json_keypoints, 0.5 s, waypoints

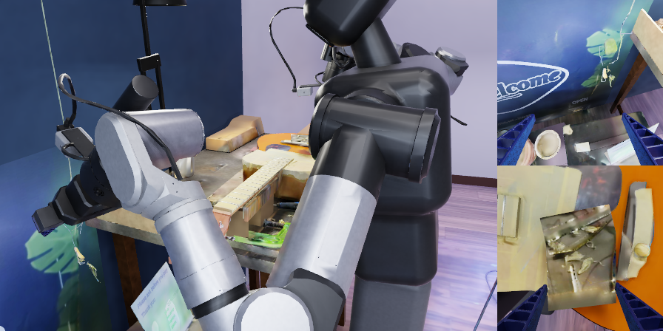R 212 -402 169, 32 5 -95, 15 -99 0, 78. L 437 327 185, 77 -19 -61, -26 -97 -2, 103. Camera -76 765 502, 38 -86 -34, -91 -41 0
{"right": {"points": [173.8, -408.0, 282.9, 205.0, -353.9, 169.3, 219.3, -450.9, 169.4]}, "left": {"points": [344.6, 350.0, 258.4, 420.8, 267.4, 183.7, 452.5, 386.6, 186.1]}}

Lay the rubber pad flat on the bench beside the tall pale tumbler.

{"right": {"points": [330.6, -369.8, 328.7, 368.0, -328.3, 215.7, 374.5, -404.8, 215.9]}}
